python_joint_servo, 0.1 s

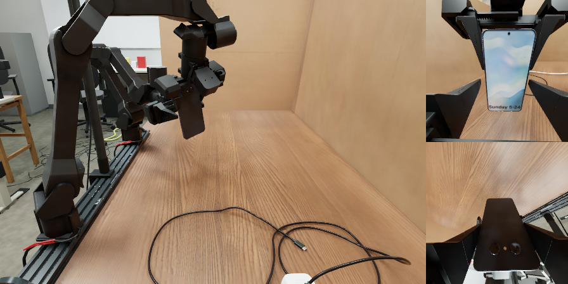R joints 36 104 107 -83 -25 87, 250 26 237, -13 42 -90, -77 -62 -18, 71. L joints -28 56 9 45 23 12, 244 44 204, 63 -77 -3, -76 -62 -19, 86. Camera 315 -670 397, 0 93 -38, 100 0 0
right.servo_j([0.632, 1.816, 1.861, -1.447, -0.429, 1.524])
right.gripper.move(0.071)
left.servo_j([-0.493, 0.979, 0.159, 0.791, 0.395, 0.205])
left.gripper.move(0.086)

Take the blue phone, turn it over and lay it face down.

right.gripper.move(0.030)
left.servo_j([-0.486, 0.749, 0.185, 0.512, 0.354, 0.183])
